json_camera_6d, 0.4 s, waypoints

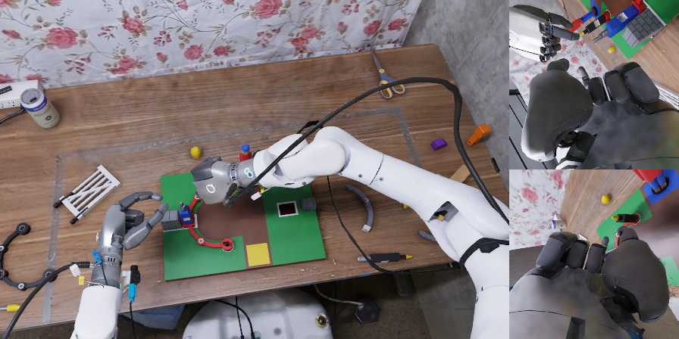R -93 27 966, -11 -30 95, 99 -12 7, 25, tips -67 -147 224, -63 -181 227, -24 -140 128, -9 -151 127, 10 -155 115. L -203 72 880, 84 -33 43, -54 -43 73, 23, tips -65 156 207, -65 188 207, -31 151 116, -11 156 108, 6 158 101. Camera 1037, 0 -45 -89
{"right": {"position": [-0.093, 0.027, 0.966], "rotation": [-0.094, -0.945, -0.313, 0.990, -0.123, 0.075], "gripper": 0.025, "thumb": [-0.067, -0.147, 0.224], "index": [-0.063, -0.181, 0.227], "middle": [-0.024, -0.140, 0.128], "ring": [-0.009, -0.151, 0.127], "little": [0.010, -0.155, 0.115]}, "left": {"position": [-0.203, 0.072, 0.880], "rotation": [0.058, 0.839, 0.541, -0.537, -0.431, 0.725], "gripper": 0.023, "thumb": [-0.065, 0.156, 0.207], "index": [-0.065, 0.188, 0.207], "middle": [-0.031, 0.151, 0.116], "ring": [-0.011, 0.156, 0.108], "little": [0.006, 0.158, 0.101]}}

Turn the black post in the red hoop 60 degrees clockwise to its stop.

{"right": {"position": [-0.076, 0.025, 0.972], "rotation": [-0.310, -0.889, -0.338, 0.899, -0.390, 0.201], "gripper": 0.028, "thumb": [-0.067, -0.147, 0.224], "index": [-0.063, -0.181, 0.227], "middle": [-0.024, -0.140, 0.128], "ring": [-0.009, -0.151, 0.127], "little": [0.010, -0.155, 0.115]}, "left": {"position": [-0.203, 0.072, 0.879], "rotation": [0.058, 0.839, 0.541, -0.536, -0.431, 0.726], "gripper": 0.024, "thumb": [-0.065, 0.157, 0.207], "index": [-0.065, 0.188, 0.207], "middle": [-0.031, 0.151, 0.116], "ring": [-0.011, 0.156, 0.108], "little": [0.006, 0.158, 0.101]}}
